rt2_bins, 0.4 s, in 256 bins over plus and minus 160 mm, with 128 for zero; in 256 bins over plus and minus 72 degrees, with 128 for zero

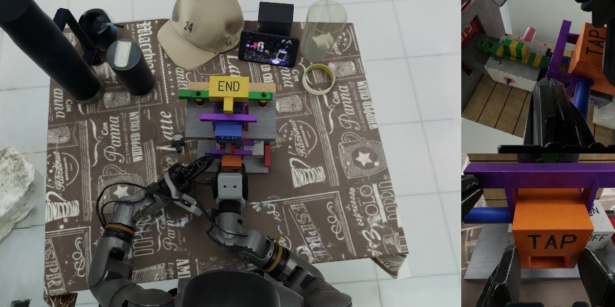R 299 16 63, 92 -3 -39, -3 -100 0, 44. L 304 63 115, 52 -82 23, -4 -29 -95, 0. Camera 103 1 873, 27 2 -96, 1 -100 -2

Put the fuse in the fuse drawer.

0 128 128 128 128 128 128 78 114 147 132 150 134 112 95
